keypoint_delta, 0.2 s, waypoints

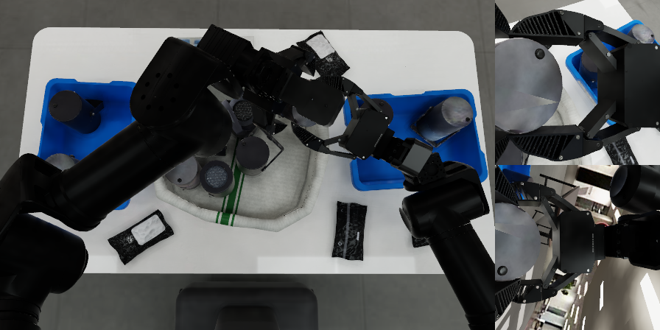R 97 559 208, -89 -10 44, 45 -33 83, 76. L 96 603 226, 44 89 12, -45 34 -83, 94. Camera 874, 1 99 17, 100 -1 0

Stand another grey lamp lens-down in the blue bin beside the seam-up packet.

R509486491518486533481513465 L482480495502500510497500502
